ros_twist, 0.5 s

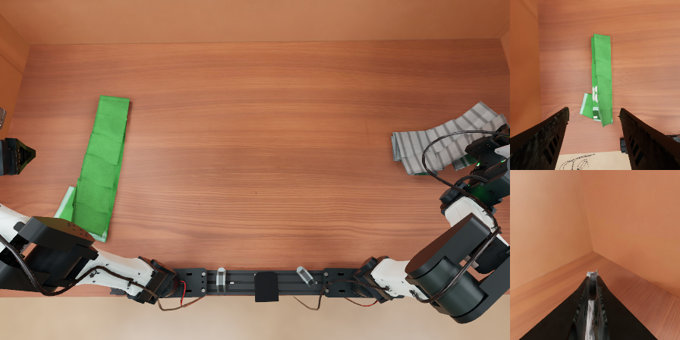R 330 -549 218, 82 -56 -11, -57 -80 -18, 11. L 257 513 288, 45 -4 -89, -7 -100 1, 63. Camera 12 12 890, 32 1 -95, 0 -100 -1

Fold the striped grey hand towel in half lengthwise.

right_twist: {linear: {x: 0.049, y: 0.043, z: 0.065}, angular: {x: -0.38, y: 0.06, z: 0.58}}
right_gripper: {position: 0.000}
left_twist: {linear: {x: 0.000, y: 0.000, z: 0.000}, angular: {x: 0.00, y: 0.00, z: 0.00}}
left_gripper: {position: 0.062}
